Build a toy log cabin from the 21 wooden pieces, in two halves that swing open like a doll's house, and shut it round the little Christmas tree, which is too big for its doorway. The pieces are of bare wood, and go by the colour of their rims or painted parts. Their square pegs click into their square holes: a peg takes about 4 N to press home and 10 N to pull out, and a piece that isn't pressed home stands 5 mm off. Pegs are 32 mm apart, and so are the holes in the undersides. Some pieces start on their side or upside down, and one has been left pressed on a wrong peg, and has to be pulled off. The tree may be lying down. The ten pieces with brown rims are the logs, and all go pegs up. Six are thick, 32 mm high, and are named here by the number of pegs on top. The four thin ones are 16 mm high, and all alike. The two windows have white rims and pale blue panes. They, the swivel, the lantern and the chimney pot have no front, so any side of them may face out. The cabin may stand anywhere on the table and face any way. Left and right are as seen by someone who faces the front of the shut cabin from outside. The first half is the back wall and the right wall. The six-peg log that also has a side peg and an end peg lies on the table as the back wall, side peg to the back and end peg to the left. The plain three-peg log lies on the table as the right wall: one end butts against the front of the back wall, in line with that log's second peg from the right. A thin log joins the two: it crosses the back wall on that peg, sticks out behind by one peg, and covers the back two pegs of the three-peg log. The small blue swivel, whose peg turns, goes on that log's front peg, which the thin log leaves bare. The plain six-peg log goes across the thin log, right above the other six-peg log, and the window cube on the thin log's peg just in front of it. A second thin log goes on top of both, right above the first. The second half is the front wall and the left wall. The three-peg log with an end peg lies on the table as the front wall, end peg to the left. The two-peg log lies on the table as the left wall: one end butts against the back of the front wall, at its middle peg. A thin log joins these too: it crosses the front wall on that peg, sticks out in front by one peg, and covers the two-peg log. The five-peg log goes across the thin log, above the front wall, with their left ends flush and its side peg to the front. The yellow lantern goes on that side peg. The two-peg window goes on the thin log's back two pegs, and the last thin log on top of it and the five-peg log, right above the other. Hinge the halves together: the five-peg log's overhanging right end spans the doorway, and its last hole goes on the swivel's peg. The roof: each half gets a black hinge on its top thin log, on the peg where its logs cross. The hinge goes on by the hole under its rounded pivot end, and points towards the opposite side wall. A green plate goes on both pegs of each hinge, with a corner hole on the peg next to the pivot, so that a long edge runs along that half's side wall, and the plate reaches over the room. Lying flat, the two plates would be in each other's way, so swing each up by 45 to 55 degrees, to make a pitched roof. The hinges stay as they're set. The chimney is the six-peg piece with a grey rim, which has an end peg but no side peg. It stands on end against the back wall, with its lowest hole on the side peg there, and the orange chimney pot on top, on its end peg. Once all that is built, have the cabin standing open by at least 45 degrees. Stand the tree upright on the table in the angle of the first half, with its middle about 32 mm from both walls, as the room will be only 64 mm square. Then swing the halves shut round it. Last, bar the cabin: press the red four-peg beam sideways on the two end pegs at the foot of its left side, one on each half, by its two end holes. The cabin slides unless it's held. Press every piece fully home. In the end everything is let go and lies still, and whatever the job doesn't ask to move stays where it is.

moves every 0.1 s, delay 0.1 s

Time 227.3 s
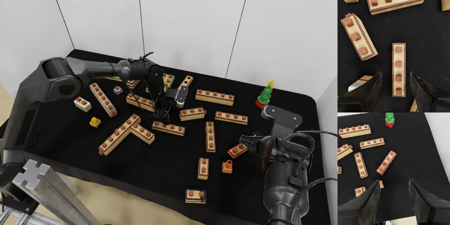C551 R565632330527577557590501456047 L502671381526596496471503404048

R506497495504504498500 L503511495
R505497497504503498500 L502509494
R504496499503502498500 L501507495
R504495501503501499500 L500504495
R504495502503501499500 L500504495
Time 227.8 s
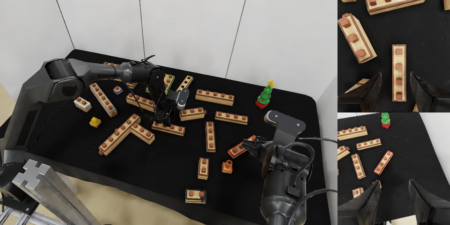C551 R566633328529576558588502453047 L502673381527596496471504404048

R503495502 L499504495
R502495503 L499504495
R502497502 L499504496
R501497501 L498503497
L498502498
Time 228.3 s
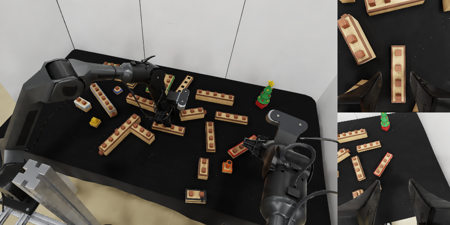C551 R566632328530575560588502453047 L503674380527596494471502404048

L499501499
L499501499
hold
hold
hold
